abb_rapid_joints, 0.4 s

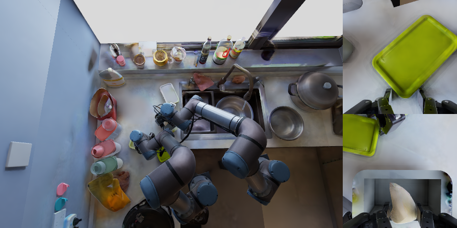R joints 125 -47 84 -127 -90 105, 504 298 88, 0 0 -100, 94 35 0, 48. L joints 110 -60 123 -141 -98 -33, 376 455 12, -14 -20 -97, -82 57 0, 48. Camera 238 345 1339, 24 -7 -97, -28 -96 0
T_ROB_R: MoveAbsJ [124.8,-47.1,83.6,-126.7,-89.7,104.5], vmax, fine, tool0;
T_ROB_R: g_MoveTo 47.7;
T_ROB_L: MoveAbsJ [110.3,-59.6,122.6,-141.0,-98.0,-33.3], vmax, fine, tool0;
T_ROB_L: g_MoveTo 48.4;

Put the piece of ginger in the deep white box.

T_ROB_R: MoveAbsJ [124.8,-42.6,84.6,-132.2,-89.6,104.5], vmax, fine, tool0;
T_ROB_R: g_MoveTo 8.2;
